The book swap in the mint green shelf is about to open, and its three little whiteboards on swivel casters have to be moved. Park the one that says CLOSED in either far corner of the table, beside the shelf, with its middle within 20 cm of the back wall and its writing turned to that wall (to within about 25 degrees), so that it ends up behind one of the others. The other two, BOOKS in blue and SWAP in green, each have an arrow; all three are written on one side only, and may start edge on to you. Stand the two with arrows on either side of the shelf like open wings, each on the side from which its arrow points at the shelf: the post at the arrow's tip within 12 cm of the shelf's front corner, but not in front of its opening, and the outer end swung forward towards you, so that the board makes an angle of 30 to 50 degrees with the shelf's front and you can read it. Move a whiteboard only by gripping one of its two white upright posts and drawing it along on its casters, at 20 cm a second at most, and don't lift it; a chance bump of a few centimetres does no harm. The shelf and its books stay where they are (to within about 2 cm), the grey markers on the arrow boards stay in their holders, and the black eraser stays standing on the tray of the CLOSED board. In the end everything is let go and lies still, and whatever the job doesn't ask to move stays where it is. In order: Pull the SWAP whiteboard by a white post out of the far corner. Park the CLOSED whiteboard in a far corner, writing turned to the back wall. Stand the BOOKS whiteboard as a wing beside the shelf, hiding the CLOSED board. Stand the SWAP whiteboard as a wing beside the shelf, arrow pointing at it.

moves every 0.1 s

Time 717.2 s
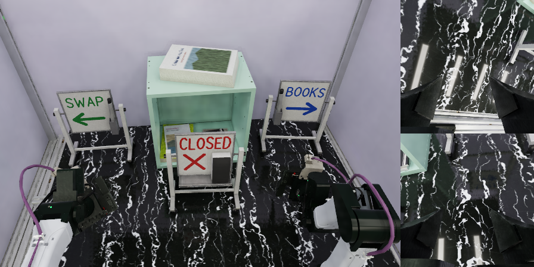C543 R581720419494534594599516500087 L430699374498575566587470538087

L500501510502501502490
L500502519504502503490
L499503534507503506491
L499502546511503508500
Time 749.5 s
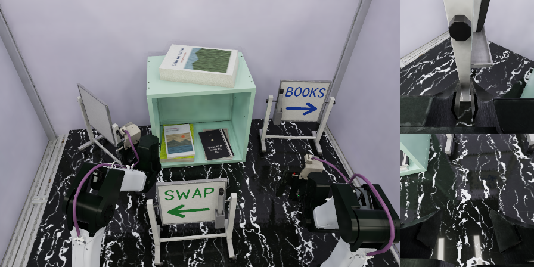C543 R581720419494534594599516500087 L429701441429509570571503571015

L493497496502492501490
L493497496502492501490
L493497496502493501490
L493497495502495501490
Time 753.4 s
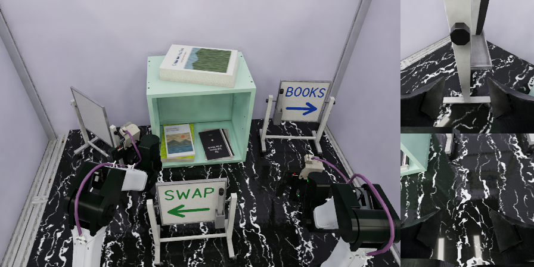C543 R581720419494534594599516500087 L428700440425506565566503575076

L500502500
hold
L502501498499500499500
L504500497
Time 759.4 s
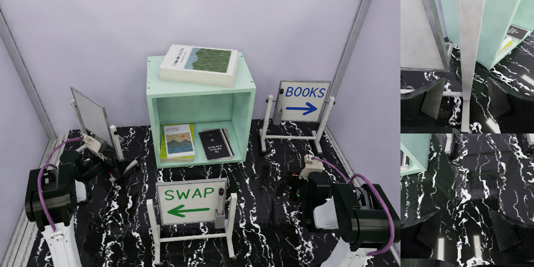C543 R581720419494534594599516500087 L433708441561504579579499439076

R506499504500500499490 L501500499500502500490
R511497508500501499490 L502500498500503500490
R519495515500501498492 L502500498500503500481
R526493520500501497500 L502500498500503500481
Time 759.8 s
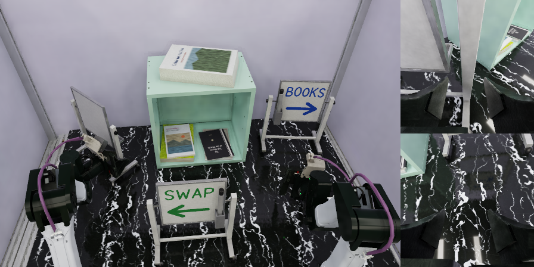C543 R584719421495533594599516499077 L433708441561503579579499439059

R531492524500500495500 L502501497500503500481
R532493524499500495500 L502501497500503500481
R532493525499499494500 L502501497500503500481
R533492526499499494500 L502501497500503500481
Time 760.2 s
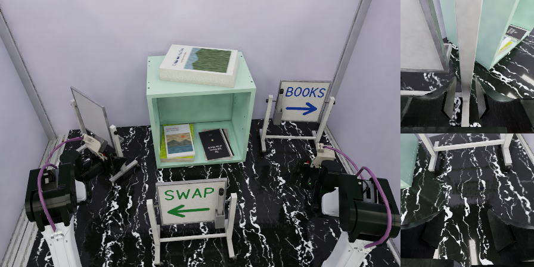C543 R595715429499531595599512497077 L433708440562503578578499438031

R534492527499498494500 L502501498500502500481
R534492528499498495500 L501501499500502501482
R523497519499498496500 L501501500500501501485
R522497519499498496500 L501501503500498500488
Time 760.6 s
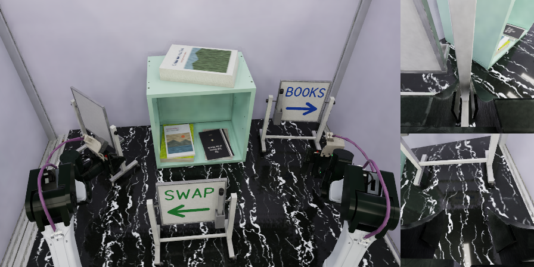C543 R605712437501530595600508496077 L434708440564503577577500436016

R523497522499498496500 L502501507499496500493
R522495522499499497500 L501501508499495499493
R526493526501500496500 L502501514499492499493
R524494527501500497500 L502500519499489499490
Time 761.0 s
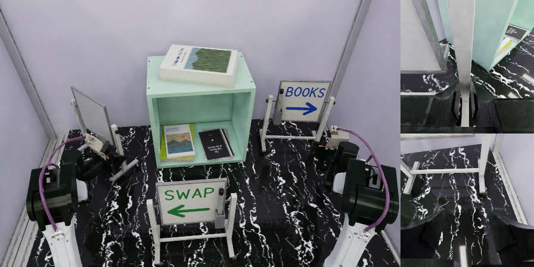C543 R611710445503528596600505496077 L435708442562503578578501438015

R521496525501499497500 L501500519499488499490
R521496530502500497500 L501500524499485499490
R520495533504500497500 L500500528499481499490
R517495531504499498500 L498500527499482499490
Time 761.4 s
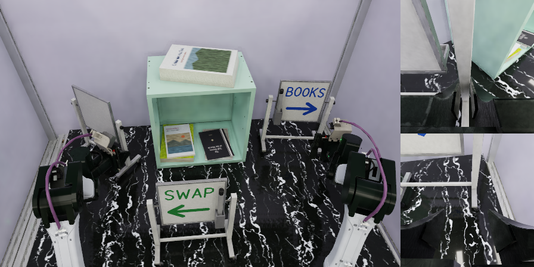C543 R616708454503525597600503496077 L437708448554503584584501446015

R515497534506499498500 L497500533498478499490
R513496537508500498500 L494500538498475499490
R511495542510500497500 L492500544498471499490
R509494543512500498500 L489500547499469499490
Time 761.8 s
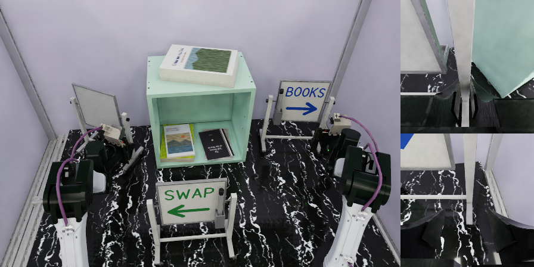C543 R620711465504521598600502496077 L440708459539504592592501461015

R505492530510500498500 L486501533499475499490
R503489526510500499500 L482501529499476499490
R500488523509500499500 L481501526499477500490
R499487525510500499500 L481501527499477500490
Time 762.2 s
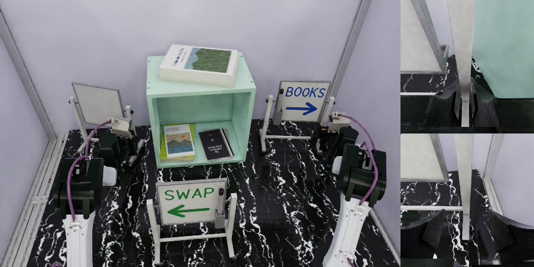C543 R622711472503515599600500497077 L440708468523504597597501477015

R499490519508500500500 L481501520499481500490
R499494514506501501500 L480501515499482500490
R501493512506501501500 L482501513499484500490
R501491513506501501500 L483501513499484500490
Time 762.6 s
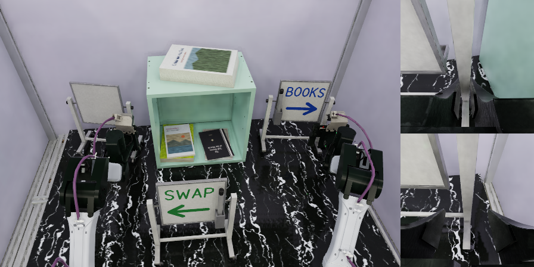C543 R621711475503512599600500497077 L439708474512504599599501488015

R501491513506501501500 L484501512499485500490
R500493512505501501500 L485501510499486500490
R500493511505501501500 L485501510499487500490
R500494511505501501500 L485501509499487500490
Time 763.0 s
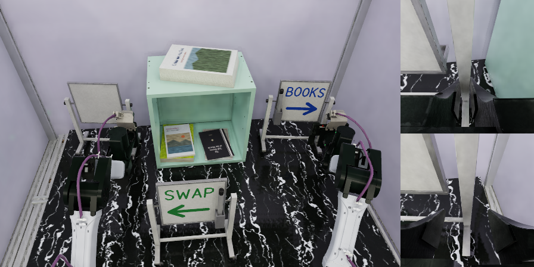C543 R621711477503510599600500497077 L437708477504504600600501496015

R500494510505501501500 L486501508499489500490
R500493508505501501500 L487501504499490500490
R500493507504501501500 L488501502499492500490
R500492506504501501500 L490501500499493500490
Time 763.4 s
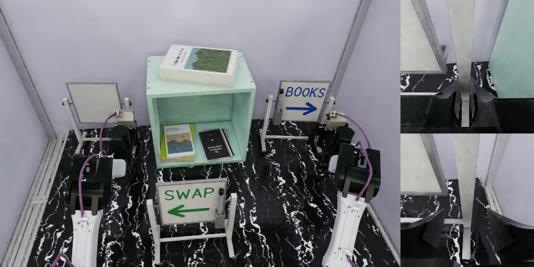C543 R621712478503509600600500497077 L436708479501504600600501499015

R500492506504501500500 L490501500499494500490
R500493505503501501500 L490501500499494500490
R500494504503501500500 L490501500499494500490
R500496503 L492501500499495500490
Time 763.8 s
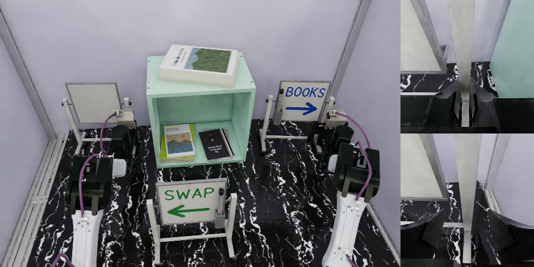C543 R621710479503506600600500497077 L435708479498504600600501502015

R501498501 L494501499499496500490
L497502499
L499501499
hold
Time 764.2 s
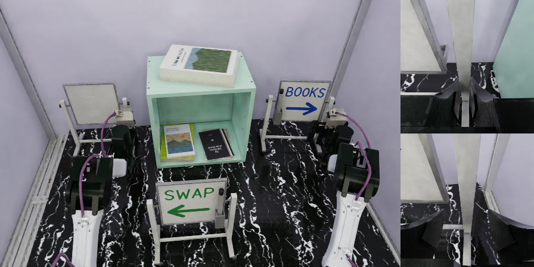C543 R621710480504505600600500496077 L434708479495504600600501505015

hold
L502501500
L502501500
L502501500
L502501500
L502501500
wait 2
R501501500499500500490 L501501499500501500540
R501500500499501500490 L501501499500501500540
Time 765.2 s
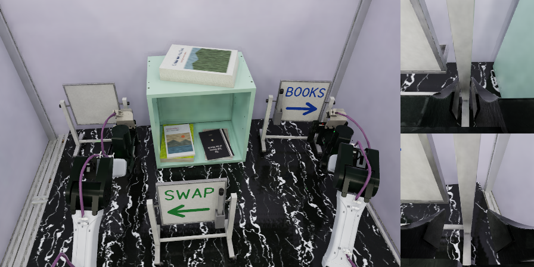C543 R621710480504505600600500496071 L434709479495505600600501505036

R501500500499501500481 L501500499500500500540
R501500500499501500481 L501497500501501500525
R501500499499501500481 L501496500502501500521
R501501499499501500481 L500495500502500500513
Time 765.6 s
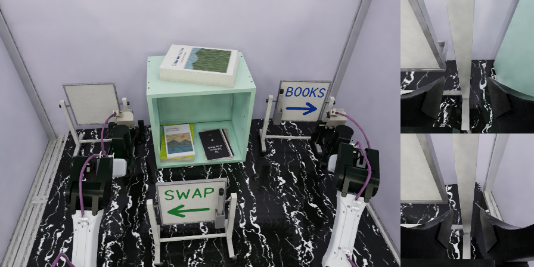C543 R622710480504505600600500496046 L434710479495507600600501505076

R501501500499500500481 L501496500
R500501500499500500481 L501496500
R500500500499500500481 L500495500
R500500500500500500481 L500496500
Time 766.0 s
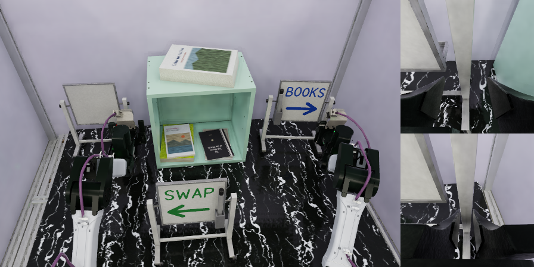C543 R622710480505506600600500495019 L434709479495506600600501505076

R500499500500500500485 L500497499
R500498500500500500488 L500498499
R500498500500500500493 L500498496
R500498500500500500493 L500498494499500500500
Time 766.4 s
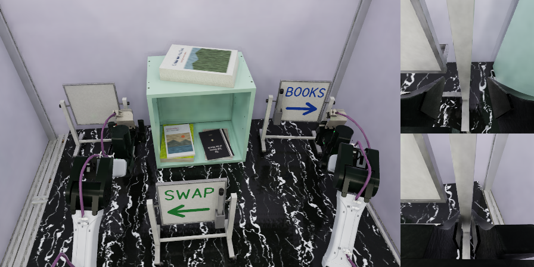C543 R622710480505506600600500495015 L434709479495505600600501505076

R500498500500500500493 L501497488497500500500
L501491484496500500500
L501485477495500500500
L500476473495500500500
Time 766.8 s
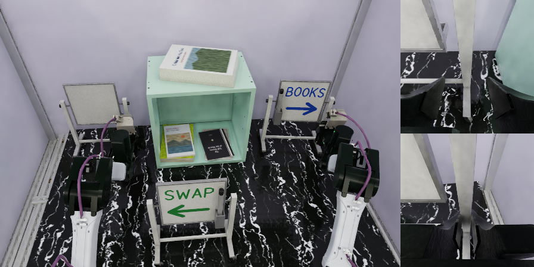C543 R622710480505506600600500495015 L433714473494512599600502505076

L500470465494502500500
L499470459492503500500
L500478467493503500500
L498478468493508501500
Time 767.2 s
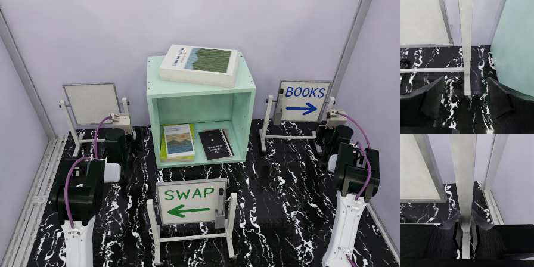C543 R622710480505506600600500495015 L434705463497516599600502503076

L496480466492513501500
L493486463490515502500
R500499498500499500490 L496479461491517502500
R500499495 L505473461493519503500
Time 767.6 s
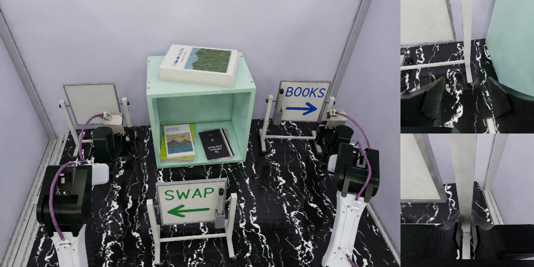C543 R622710480505506600600500495015 L432700454509522597600502490076

R500499494500498500490 L514478463493519502500
R498499491500496500490 L524482465492520503500
R498499488500496500490 L530485467491519503500
R498500484500495500490 L533489466490519504500
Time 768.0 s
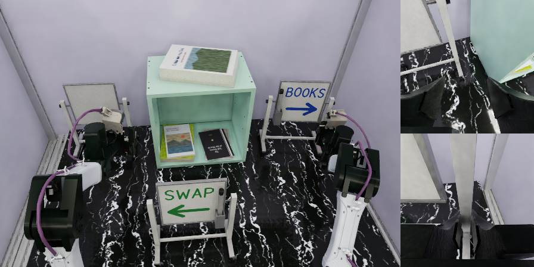C543 R622710479504507600600500496015 L438692446525526593596503474076

R499499486500495500490 L526493472491514503500
R499499484501494500490 L530490474492514503500
R500499482501494500490 L535487475493515503500
R500499478501493500490 L540483474493516504500
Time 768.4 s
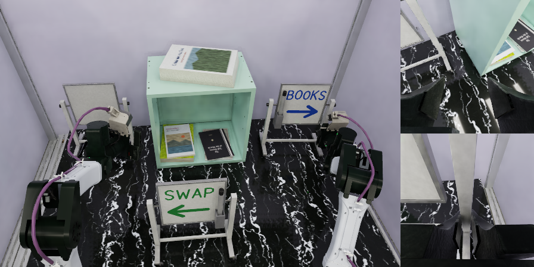C543 R622710476500507600600500500015 L446691439536533587592502461076

R500499481501494500490 L533480479495513503500
R499499481502493501490 L533473481497513503500
R498499479502493501490 L533472480497513503500
R497499476502492501490 L538472477496515503500
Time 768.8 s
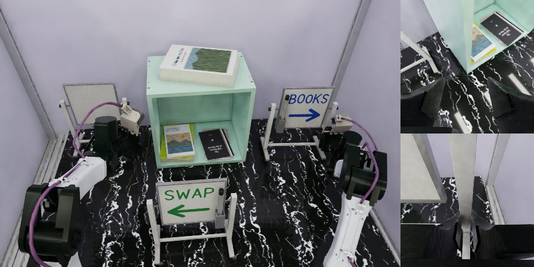C543 R622710471496507600600500504015 L457687434545537581587503450076

R496498480502493501490 L530476480497513503500
R495498480502492501490 L533476479497514503500
R493498479502492501490 L533476478497514503500
R492498476502491501490 L538475477496515503500
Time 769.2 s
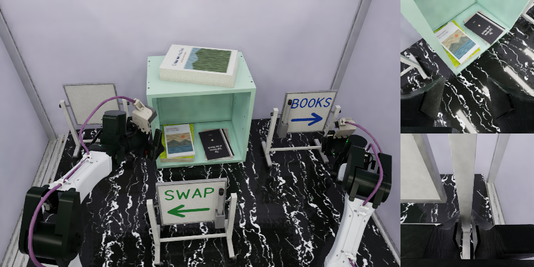C543 R623710466492507599600500508015 L467682430554541574580503440076

R492498479502491501490 L531477480497513502500
R490498480502491501490 L533478479497513502500
R488498479502491501490 L533481479496513503500
R487498476502490501490 L538480478495515503500
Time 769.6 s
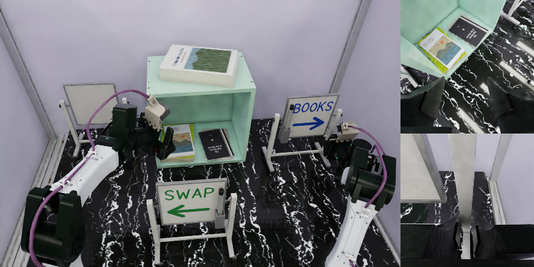C543 R622710462488507599599501512015 L477676426562542566572504430076

R487498479502491501490 L531483482496512503500
R485498480502491501490 L534490482495513503500
R483498479502491501490 L534500483492513504500
R481498476501490501490 L540501482491514505500
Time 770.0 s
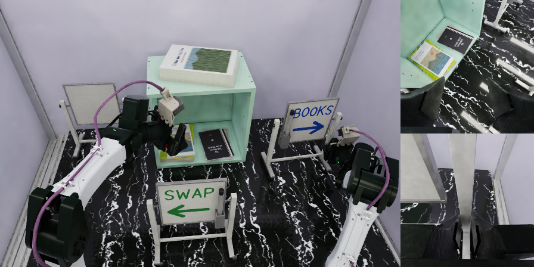C543 R620710457483507598599501517015 L489669422569543558563505422076

R482498480502491501490 L532501485492512504500
R480498480502491501490 L534500483493512504500
R478498480502491501490 L534500483493512504500
R475498478502491501490 L539498484493513504500
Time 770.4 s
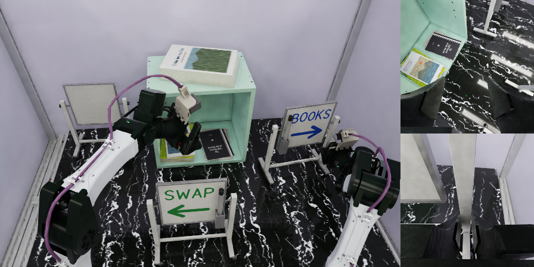C543 R616710453478507597598501522015 L500666419574546549554504416076

R477498481502492501490 L531501486494511503500
R475498483502492502490 L534505484493512503500
R472498483502493502490 L534508485493511504500
R468498482502493502490 L541506487494512504500
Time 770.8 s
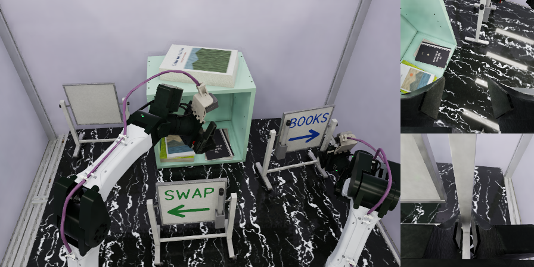C543 R613710448475507597597501525015 L512664417578547541545503411076

R471497485501493502490 L532508488494509504500
R467497486501493502490 L533515489494508504500
R465497485501494502490 L532520493494506503500
R466498484501495502490 L533519498495505503500
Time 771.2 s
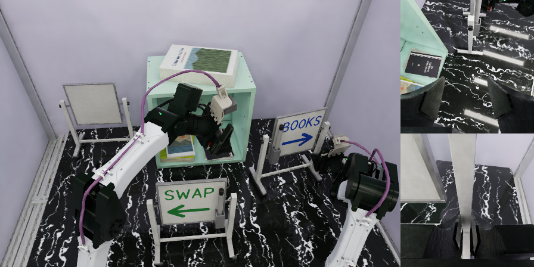C543 R605710445471507595596501529015 L523666416581549533537503407076

R464497484502495502490 L531523502495503503500
R466497486502496502490 L528523502496502503500
R470497487502498502490 L523521503496500502500
R478497489 L514515503497499502500
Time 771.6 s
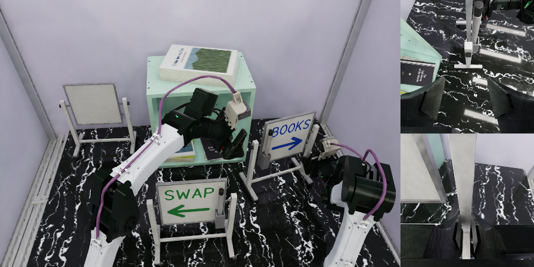C543 R595710442466507594594501534015 L533672416581551529533501406076

R482497491 L510510505498498501500
R485497492 L508506505
R486497492 L508505505
R486497492 L509505504
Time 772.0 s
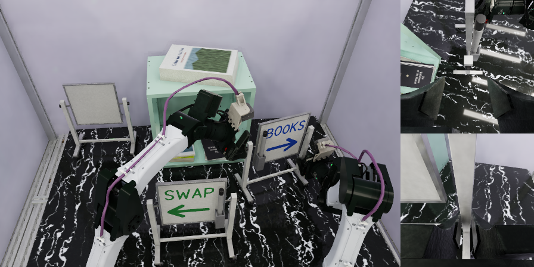C543 R591710440467507594594501533015 L535674417581551529533501406076

R486497492502499502490 L509506504
R487497492 L508507504
R487497492 L508507505
R487497492 L507506504
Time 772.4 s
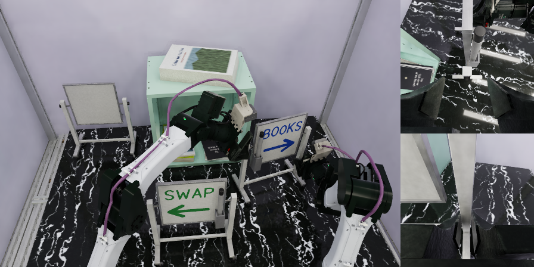C543 R589710440467507594594501533015 L537676418581551529533500406076

R489497493 L505505503
R491497493 L503504502
R494497494 L502502502
R494497494 L502503502
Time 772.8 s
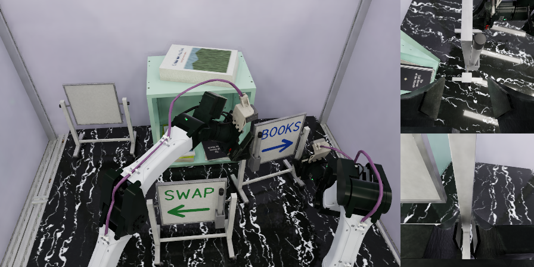C543 R588710439467507594594501533015 L538676418581551529533501406076

R494497494 L501503502
R494497494 L501503501
R494497495 L500503500
R495497497 L500503499
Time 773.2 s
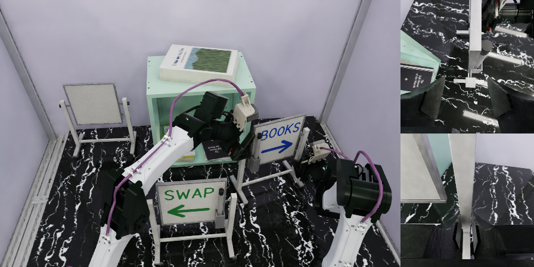C543 R587710438467506594594501533015 L538676419581551530535501406076

R497497499 L499502499
R498497500 L499502498
R499497500 L499502499
R499497500 L499502499
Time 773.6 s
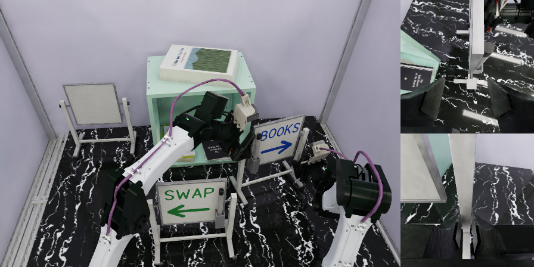C543 R587710438467506594594501533015 L538676419580551530535500406076

R499497500
R499497500
R499498500
R499498500
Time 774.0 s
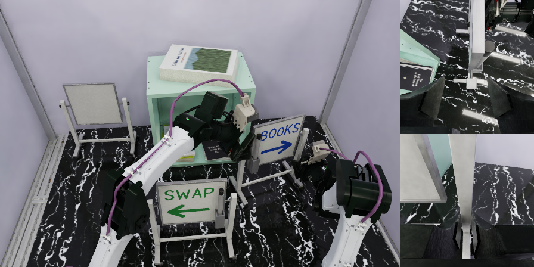C543 R586710438467506594594501533015 L538677419580552530535500406076

R499498500
R500498501
R500498501
R500498501
R500498501
R501498501
R500498501
R501498501
R501498501
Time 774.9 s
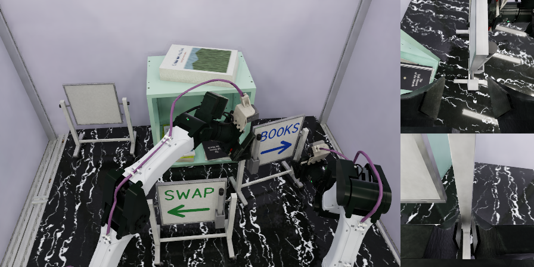C543 R586710438466506594594501534016 L538677419580552530535500406076

R501498501
R501498501
R501498501
R501498501
R500498501
R500498501
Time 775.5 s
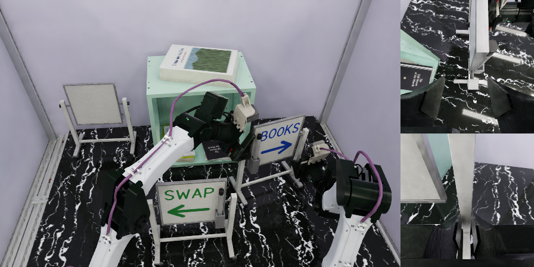C543 R586710438466506594594502534016 L538677419580552530535500406076

R500498501500500499540
R501498501500500499540
R502499501500500498540
R503505501499501495525
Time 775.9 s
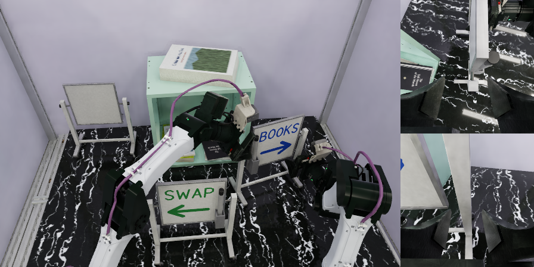C543 R585707438465502594594505535060 L538677419580552530535500406076

R503509500498501494521
R503510500498501494512
R504510499498501495500
R503510499497501496500
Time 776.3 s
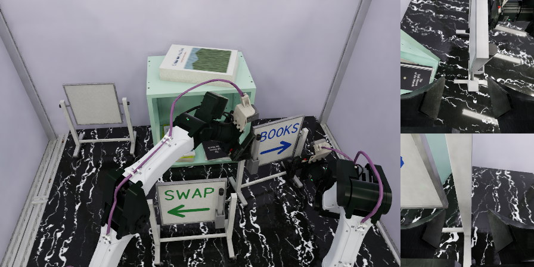C543 R585707438465503594594502535076 L538677419580552530535500406076

R502508499497501497500
R501506499
R501503499
hold
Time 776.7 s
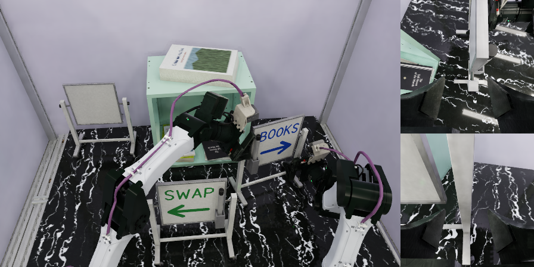C543 R586710438465506594594501535076 L538677419580552530535500406076

R502498499
R502498498
R502497494499500501500
R502497491498500500500
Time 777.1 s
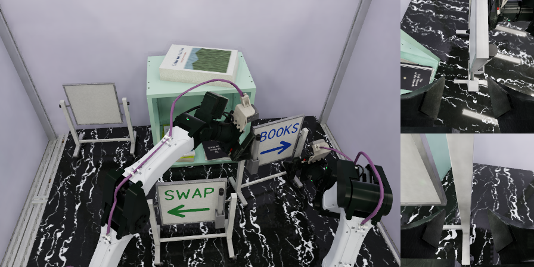C543 R586708438466506594594500534076 L538677419580552530535500406076

R504498485496499500500
R506501479494500499500
R509507471492500499500
R509512466490499499500
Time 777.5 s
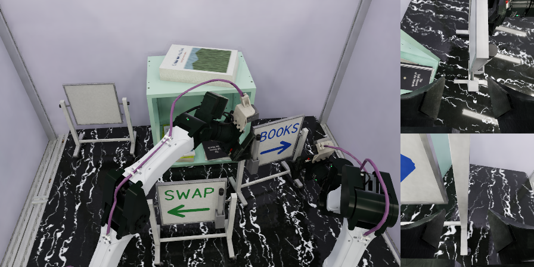C543 R589704433468507594595498532076 L538677419580552530535500406076

R509520465489498499500
R508526467490497500500
R505529470491496500500
R502530473491496501500
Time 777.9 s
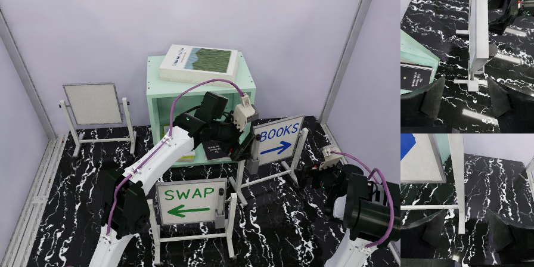C543 R593707425469514594595498532076 L538677419580552530535500406076

R498521481494496501500
R494503490495497501500
R491488496496498502500
R491488497497498502500
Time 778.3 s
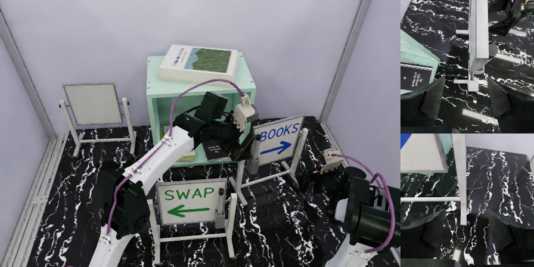C543 R593707422468517593594499533076 L538677419580552530535500406076

R494492500498499502500
R496504500496499503500
R497511499495499503500
R497509500496499503500
